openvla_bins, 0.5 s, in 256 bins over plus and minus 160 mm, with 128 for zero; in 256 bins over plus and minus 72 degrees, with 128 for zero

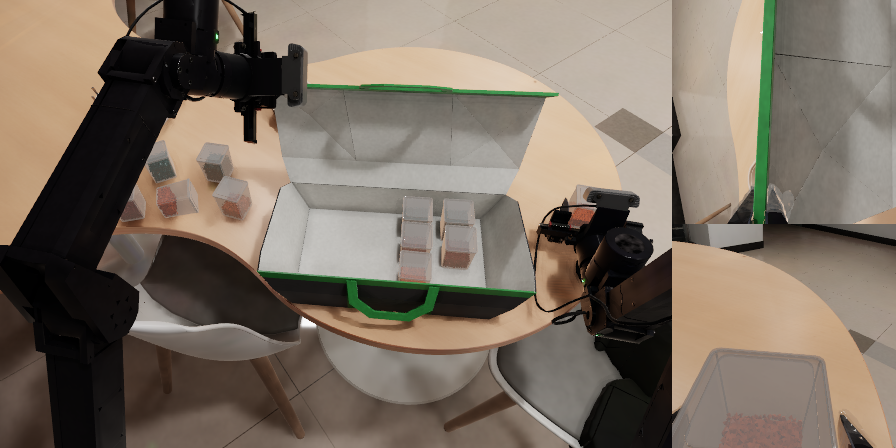R 451 -27 809, 25 -68 70, 97 17 -18, 70. L -76 -211 685, 59 -14 80, -4 98 21, 5. Camera 704, -4 -57 -82

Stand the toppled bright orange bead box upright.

128 128 127 128 128 128 204 128 128 128 128 128 128 0
